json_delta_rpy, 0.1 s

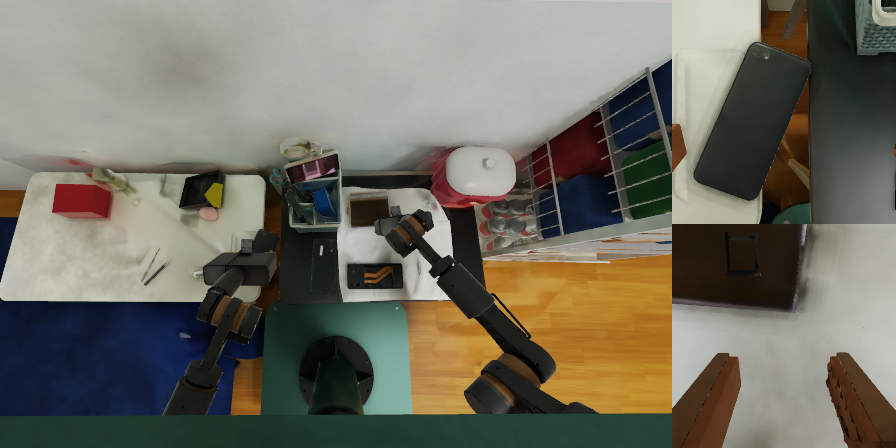R 481 -183 70, 16 2 -99, 14 -99 0, 30. L 383 218 181, 42 0 -91, -1 -100 0, 72. Base. Head 0 78. Camera 305 0 920, 21 0 -98, 0 -100 0

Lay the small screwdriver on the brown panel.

{"right": {"position": {"x": -21.6, "y": -13.9, "z": 1.4}, "rotation": {"roll": 0.1, "pitch": -0.5, "yaw": -0.4}, "grip": 0.41}}
